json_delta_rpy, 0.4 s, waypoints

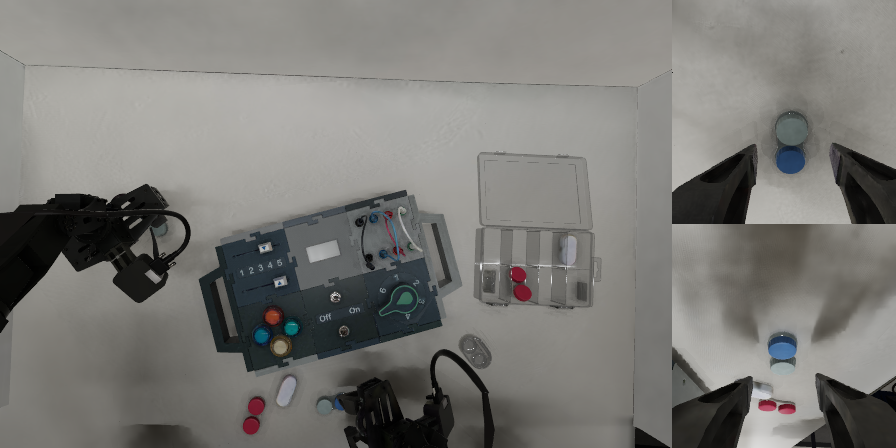R 124 -22 51, -11 50 -86, -98 -21 1, 48. L 427 312 49, 0 1 -100, -59 80 1, 49. Camera 420 9 631, 3 -2 -100, 1 -100 2

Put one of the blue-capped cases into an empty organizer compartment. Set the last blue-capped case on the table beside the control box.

{"right": {"position": {"x": 0.7, "y": 2.8, "z": -35.5}, "rotation": {"roll": -0.4, "pitch": -0.4, "yaw": 0.8}, "grip": 0.69}, "left": {"position": {"x": 0.0, "y": -0.5, "z": -33.5}, "rotation": {"roll": 0.0, "pitch": -0.1, "yaw": -0.1}}}
